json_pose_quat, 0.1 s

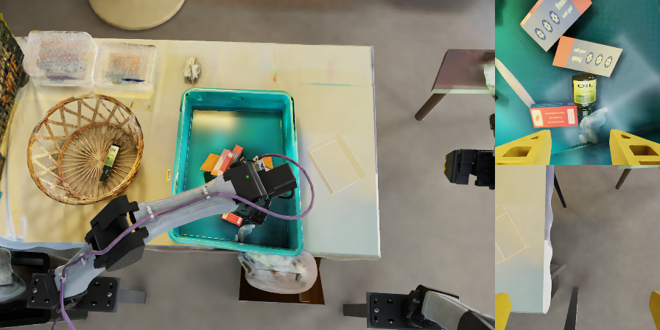R 274 -438 312, 44 3 -90, 3 -100 -2, 93. L 213 -1 74, 5 0 -100, -40 -92 -1, 36. Camera -7 -13 1116, 30 2 -95, 6 -100 0
{"right": {"position": [0.274, -0.438, 0.312], "rotation": [0.012, -0.973, -0.013, -0.228], "gripper": 0.093}, "left": {"position": [0.213, -0.001, 0.074], "rotation": [0.003, -0.979, 0.204, -0.023], "gripper": 0.036}}

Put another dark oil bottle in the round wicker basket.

{"left": {"position": [0.219, -0.001, 0.066], "rotation": [0.001, -0.980, 0.196, -0.030]}}
